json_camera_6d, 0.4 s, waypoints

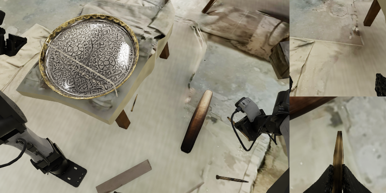R 346 107 815, -33 15 93, 78 -50 36, 13. L -447 -204 750, 34 -37 86, 90 38 -20, 94. Camera 846, 0 -49 -87
{"right": {"position": [0.346, 0.107, 0.815], "rotation": [-0.523, -0.851, -0.052, 0.784, -0.505, 0.361], "gripper": 0.013}, "left": {"position": [-0.447, -0.204, 0.750], "rotation": [0.256, -0.846, -0.468, 0.903, 0.382, -0.196], "gripper": 0.094}}

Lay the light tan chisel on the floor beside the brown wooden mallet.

{"right": {"position": [0.371, 0.108, 0.870], "rotation": [-0.466, -0.884, -0.030, 0.845, -0.455, 0.280], "gripper": 0.000}, "left": {"position": [-0.447, -0.204, 0.749], "rotation": [0.256, -0.846, -0.468, 0.903, 0.382, -0.196], "gripper": 0.094}}
